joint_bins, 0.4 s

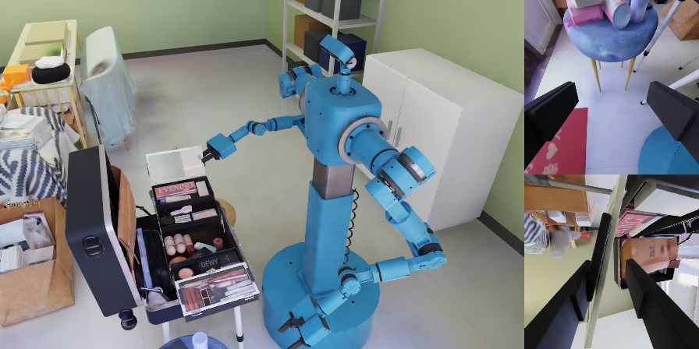R joints 79 -67 84 110 33 -23 -11, 440 -484 234, 91 28 -30, -29 96 3, 32. L joints -50 -92 104 -116 26 32 -20, 331 409 14, 74 -1 -67, -2 -100 0, 72. Torso joints 144. Base. Camera 663 1198 1284, -24 -79 -56, -96 30 0

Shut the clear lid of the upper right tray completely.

128 121 118 134 99 127 109 111 128 128 128 128 128 128 128 255 128 128 128 128
